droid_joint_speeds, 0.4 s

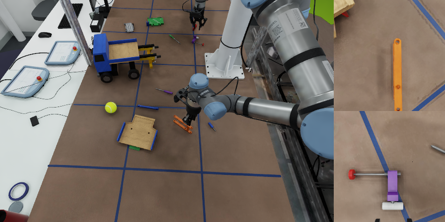R joints 12 -103 132 -75 99 15, 187 -339 97, 0 1 -100, 92 -39 0, 40. L joints -39 -62 -121 -127 -117 -23, 271 562 117, 0 -1 -100, -63 -78 0, 40. Camera 379 1118 998, 2 -57 -82, -100 -3 0

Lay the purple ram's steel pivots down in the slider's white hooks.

[0.02, 0.21, -0.21, -0.01, 0.04, 0.00, 0.54, 0.00, 0.00, 0.00, 0.00, 0.00, 0.00, 0.53]
